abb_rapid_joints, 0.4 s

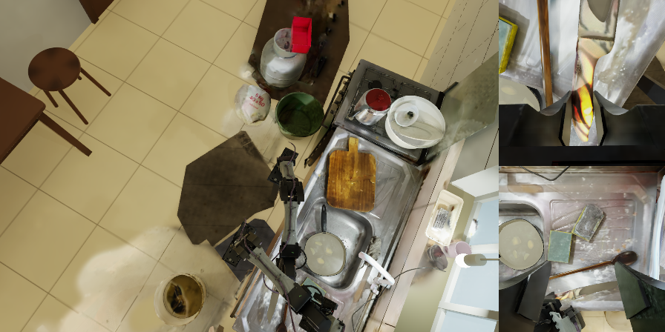R joints -16 98 99 -51 -11 -12, 420 -329 277, 66 0 -75, 0 -100 0, 86. L joints -62 134 106 -37 3 6, 237 -233 57, 15 -40 -90, -93 -36 0, 27. Camera 111 -330 1638, -16 28 -95, 87 49 0
T_ROB_R: MoveAbsJ [-16.4,98.1,98.6,-50.5,-10.5,-12.4], vmax, fine, tool0;
T_ROB_R: g_MoveTo 86.2;
T_ROB_L: MoveAbsJ [-62.3,133.5,106.2,-37.0,3.0,5.9], vmax, fine, tool0;
T_ROB_L: g_MoveTo 27.0;

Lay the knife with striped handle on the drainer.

T_ROB_R: g_MoveTo 86.9;
T_ROB_L: MoveAbsJ [-63.5,138.2,110.7,-36.0,4.5,7.4], vmax, fine, tool0;
T_ROB_L: g_MoveTo 0.0;
